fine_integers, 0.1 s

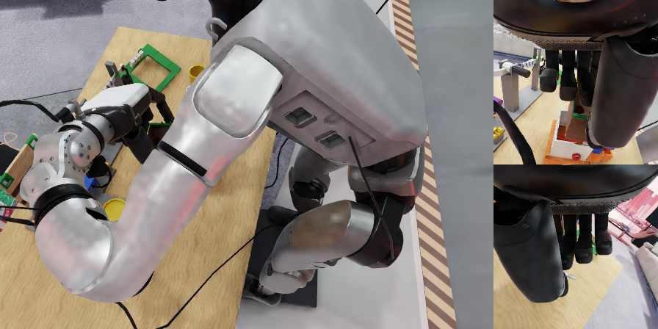R 84 -312 239, 22 -29 -93, 76 65 -2, 13, tips 5 98 210, -9 156 198, -14 79 131, -32 79 122, -51 87 115. L 158 25 325, -64 -5 -77, -5 100 -3, 57, tips -52 -75 189, -71 -187 184, -50 -79 119, -66 -78 108, -83 -83 96. Camera -54 359 879, 8 -48 -87, -99 -17 0
8436,-31197,23948,11691,25464,-2423,1329,517,9781,21020,-930,15626,19820,-1432,7866,13101,-3171,7938,12178,-5145,8710,11521,15807,2490,32545,443,-24510,522,5707,-5169,-7532,18888,-7106,-18729,18388,-4972,-7922,11914,-6557,-7847,10801,-8328,-8327,9578

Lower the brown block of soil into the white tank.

8415,-31191,23926,11687,25475,-2432,0,517,9760,21016,-929,15617,19819,-1430,7864,13095,-3169,7937,12173,-5145,8710,11519,17037,2097,32641,435,-24752,888,878,-5163,-7517,18882,-7106,-18695,18394,-4967,-7920,11903,-6555,-7846,10798,-8326,-8327,9576
